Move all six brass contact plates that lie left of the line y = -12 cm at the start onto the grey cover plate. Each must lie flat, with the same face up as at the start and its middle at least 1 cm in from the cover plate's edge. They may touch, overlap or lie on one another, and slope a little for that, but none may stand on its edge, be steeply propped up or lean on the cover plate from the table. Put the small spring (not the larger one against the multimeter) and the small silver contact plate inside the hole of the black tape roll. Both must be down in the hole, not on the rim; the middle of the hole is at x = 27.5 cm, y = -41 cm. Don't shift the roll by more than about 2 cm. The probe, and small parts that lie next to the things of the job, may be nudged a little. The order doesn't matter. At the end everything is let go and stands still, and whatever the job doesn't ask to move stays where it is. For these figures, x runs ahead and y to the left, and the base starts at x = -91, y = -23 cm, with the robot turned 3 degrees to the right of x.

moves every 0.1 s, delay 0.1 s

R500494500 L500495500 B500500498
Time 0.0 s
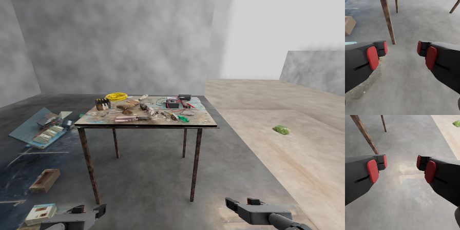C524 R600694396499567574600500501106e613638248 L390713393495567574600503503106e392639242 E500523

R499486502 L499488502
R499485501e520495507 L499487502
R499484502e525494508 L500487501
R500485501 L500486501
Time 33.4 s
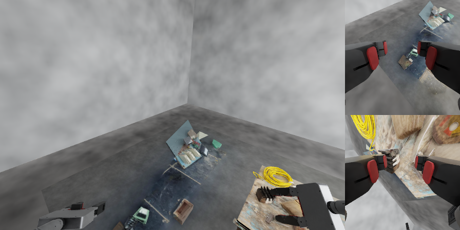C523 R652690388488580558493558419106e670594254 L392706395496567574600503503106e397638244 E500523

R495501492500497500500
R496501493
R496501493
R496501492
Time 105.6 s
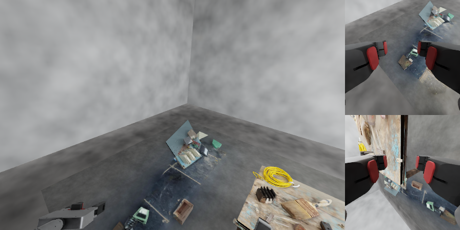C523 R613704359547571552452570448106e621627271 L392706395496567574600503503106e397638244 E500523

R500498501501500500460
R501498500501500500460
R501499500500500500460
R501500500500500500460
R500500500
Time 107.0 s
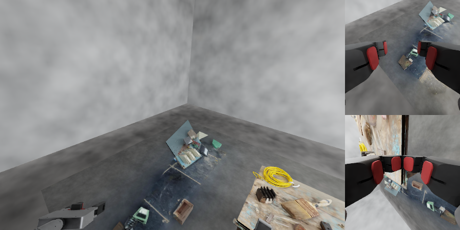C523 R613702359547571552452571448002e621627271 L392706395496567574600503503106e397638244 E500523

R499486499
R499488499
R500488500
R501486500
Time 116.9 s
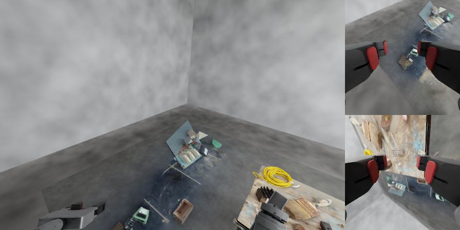C523 R621684369541578547435561455106e627621279 L392706395496567574600503503106e397638244 E500523

R502499503
R503498503500501501500
R502499502500501502500
R502499503500501502500
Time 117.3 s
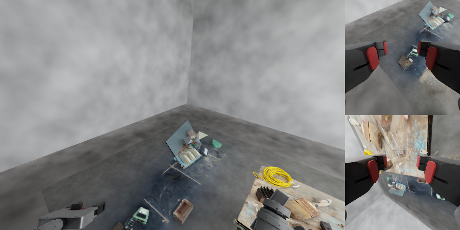C523 R622684371540579546433560456106e627620280 L392706395496567574600503503106e397638244 E500523

R502499503500502501500
R502499503500502501500
R502499503
R501499502500500501500
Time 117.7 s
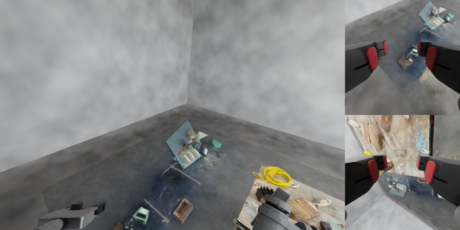C523 R624683372540580545431558457106e628619281 L392706395496567574600503503106e397638244 E500523

hold
hold
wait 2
R504502497500505500500
R506505495500509500500
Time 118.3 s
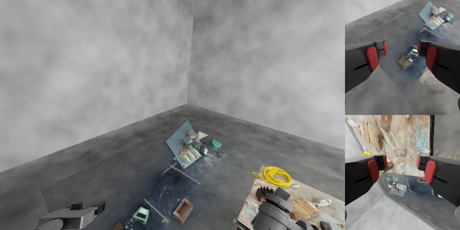C523 R624684372540580544430558459106e627619281 L392706395496567574600503503106e397638244 E500523

R505506495500509500500
R505505496500508500500
R503502498500504500500
R503502498500504501500
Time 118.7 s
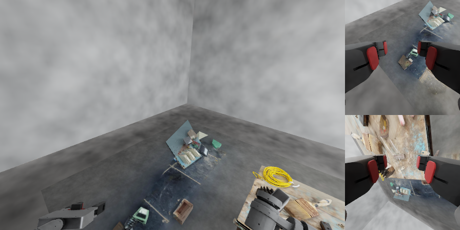C523 R626686370545580539425558467106e623620283 L392706395496567574600503503106e397638244 E500523

R504503497500506501500
R504503496500506500500
R503503497500505500500
R502502498
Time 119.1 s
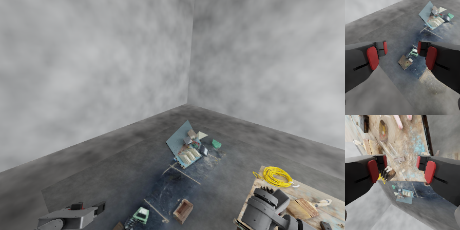C523 R628687369547581536423557473106e621620284 L392706395496567574600503503106e397638244 E500523

R500503500
R500504500
R500503500
R499502499
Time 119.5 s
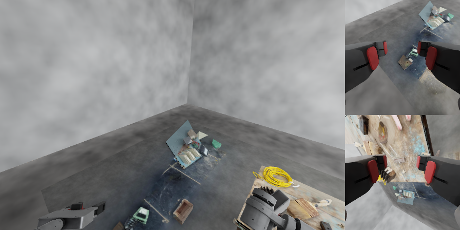C523 R629688369548581535422557474106e621620284 L392706395496567574600503503106e397638244 E500523

R498502499
R497503499
R497502499
R498502499
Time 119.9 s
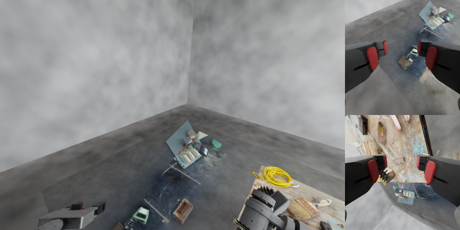C523 R628689368548581535422557474106e621620283 L392706395496567574600503503106e397638244 E500523

R499501499500493500500
R499500499500485500500
R500500499500483500500
R500501500500483499500
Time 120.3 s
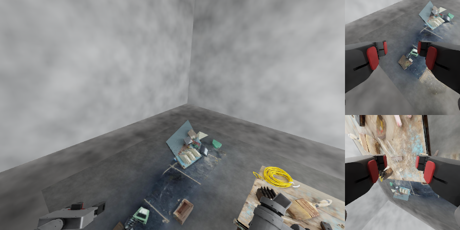C523 R627689368541580543428557462106e629621277 L392706395496567574600503503106e397638244 E500523

R500501499500483499500
R499500499500482500500
R500501498499482500500
R499501497499483500500
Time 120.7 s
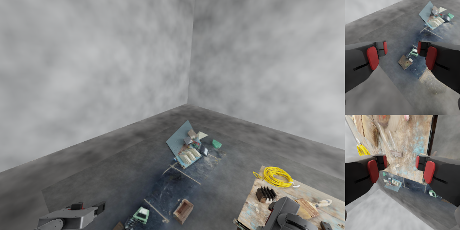C523 R626689369530580552439558446106e641620268 L392706395496567574600503503106e397638244 E500523

R499500498500490500500
R501500498
R500500499
hold
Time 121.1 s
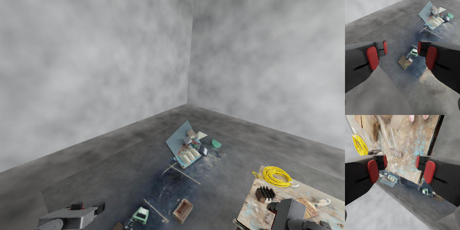C523 R626689368524580555446558439106e648617262 L392706395496567574600503503106e397638244 E500523

Re497503497
Re497503497
hold
hold
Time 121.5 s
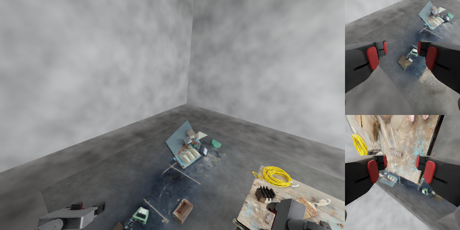C523 R626689368523580555447558438106e648618262 L392706395496567574600503503106e397638244 E500523

hold
R501497500
R501494501
R498493505500502500500
R494492509500504500500
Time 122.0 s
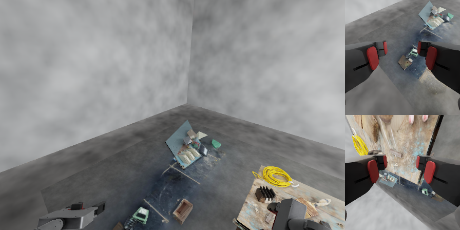C523 R626688368524580554446558439106e647618263 L392706395496567574600503503106e397638244 E500523

R494493509500504500500
R497497504
hold
hold
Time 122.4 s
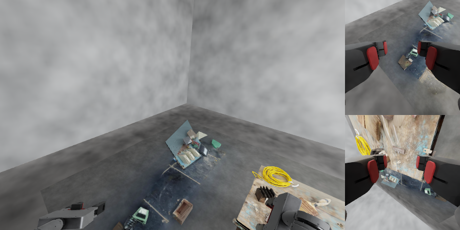C523 R624686371526580554444558441106e643619268 L392706395496567574600503503106e397638244 E500523

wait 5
R496500496500501498500
R492500491500501496500
R490499489500501496500
R491499490500502496500
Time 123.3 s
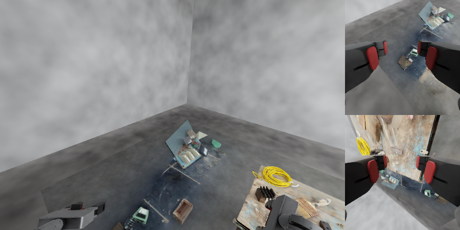C523 R623686368530580553445560441106e640620269 L392706395496567574600503503106e397638244 E500523

R491499490500502496500
R490500490501501496500
R491500490501501496500
R493500492e484508499
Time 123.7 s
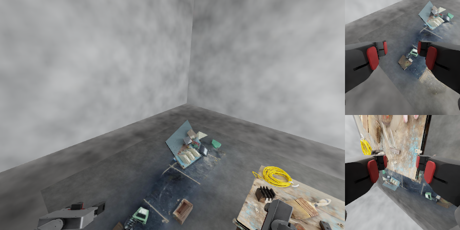C523 R618686364535577553447563443106e634623271 L392706395496567574600503503106e397638244 E500523

R496499496500501499500e489506498
R498499498
R500505497500501498500
R503511496
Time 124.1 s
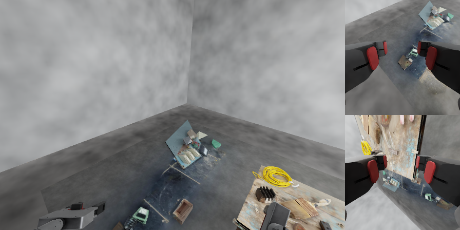C523 R617686362539576553448565444106e629625270 L392706395496567574600503503106e397638244 E500523

R503513496501501498500
R503512497501501498500
R503510497500501498500
R502509497500501498500
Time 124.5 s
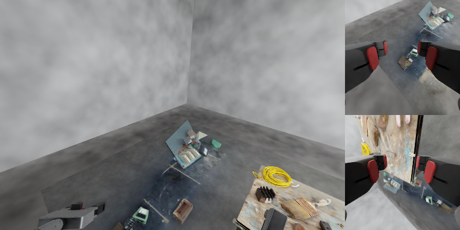C523 R618691360541575552449566445106e629626268 L392706395496567574600503503106e397638244 E500523

R502508497
R501508497501500499500
R502507498
R502506498500501498500
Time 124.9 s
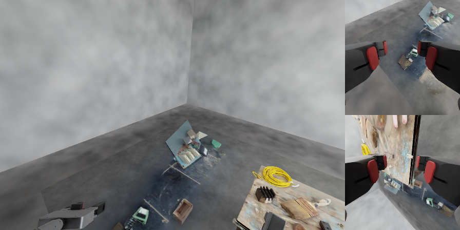C523 R618695359543574553450568446106e628627267 L392706395496567574600503503106e397638244 E500523

R501503499e495502498
R500503500
R501504499
R501505498
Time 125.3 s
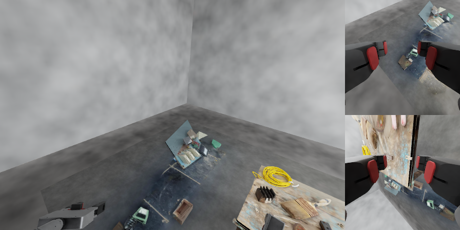C523 R619696359544573552451569446106e627628266 L392706395496567574600503503106e397638244 E500523

R500504499501500499500
R501503499
R501503499
R501504499
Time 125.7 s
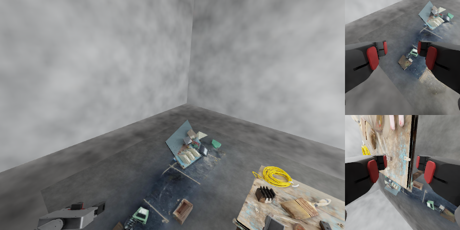C523 R619698358545572553451569447106e627628265 L392706395496567574600503503106e397638244 E500523

R501504499500501499500
R501503499
R500503499
R501504499
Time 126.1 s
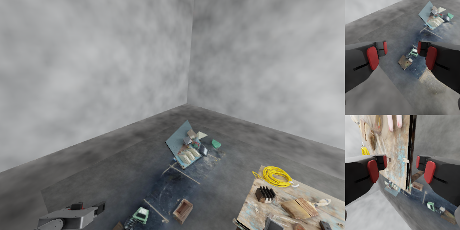C523 R620700358546572552451570448106e626628264 L392706395496567574600503503106e397638244 E500523

R501503499500500499500
R501503499
R501503499
hold
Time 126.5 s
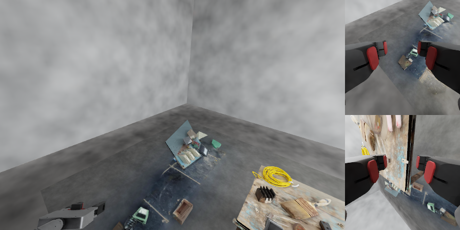C523 R621701357547571552452570448106e626628264 L392706395496567574600503503106e397638244 E500523

hold
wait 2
R500500500500500500460
R501501501500500500460
R501501501500500500460
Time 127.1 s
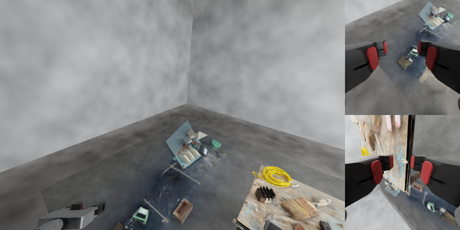C523 R621701357547571552452570448063e626628264 L392706395496567574600503503106e397638244 E500523

R500500501500500500460
R500500500500500500494 B500500500
R500500500500500500484
hold
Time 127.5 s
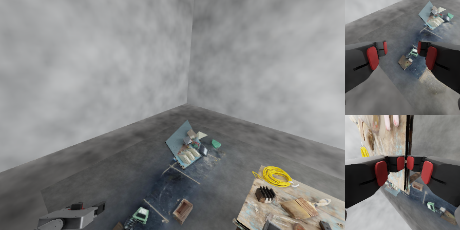C523 R620702357547571553451570448002e626629264 L392706395496567574600503503106e397638244 E500523

hold
hold
hold
R500494500
R499488499
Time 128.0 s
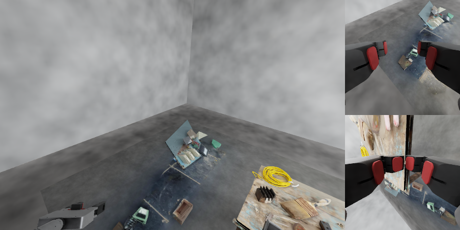C523 R620702357547571552452570447002e626629264 L392706395496567574600503503106e397638244 E500523

R499486499
R499488499
R500488500
R501487500
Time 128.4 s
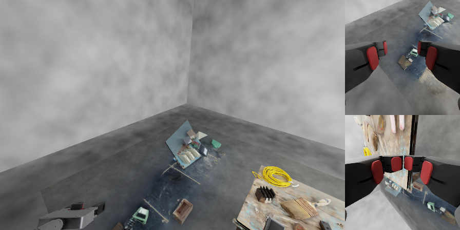C523 R620696357547571552452570448002e626628265 L392706395496567574600503503106e397638244 E500523

R501486501
R500486501
R500486501
R500489500
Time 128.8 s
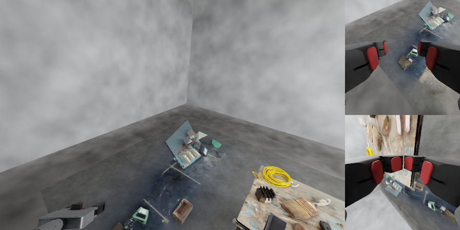C523 R621691357547571552452570448002e626628266 L392706395496567574600503503106e397638244 E500523

R500495500
hold
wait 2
R503499501e501500500
R511497503500501499500e503499500
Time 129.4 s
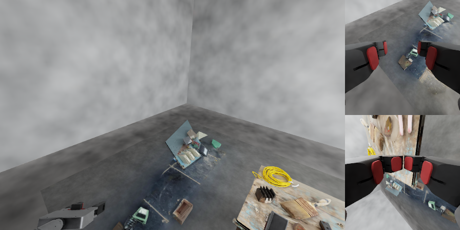C523 R621688357547571552452570448002e626627267 L392706395496567574600503503106e397638244 E500523

R523495505499503498500e504498501
R536493507498504498500e507498500
R547491508498506497500e510497499
R557489507498507497500e511496500
